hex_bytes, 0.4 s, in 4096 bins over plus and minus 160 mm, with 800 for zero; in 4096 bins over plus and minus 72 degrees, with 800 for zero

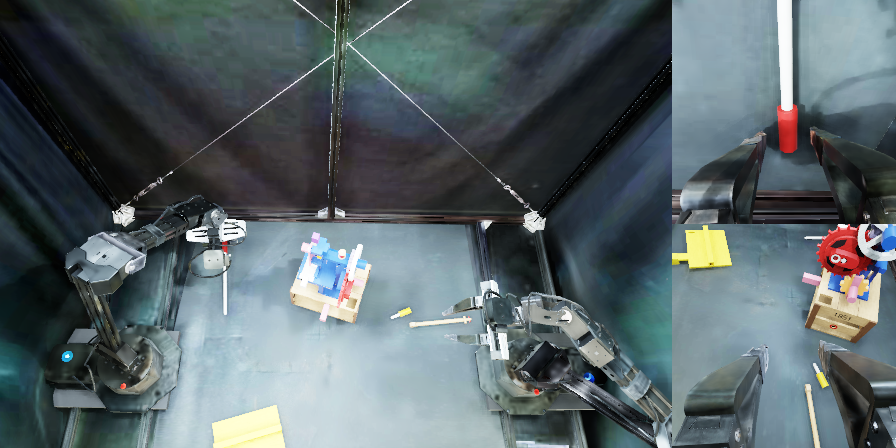R 264 962 261, -86 51 3, -3 -11 99, 39. L -274 1218 555, -1 100 2, -99 -1 -11, 34. Camera 1231, 3 89 45, 100 -3 0

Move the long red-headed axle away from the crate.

8008008008008008005237F97F7804800800800EF6
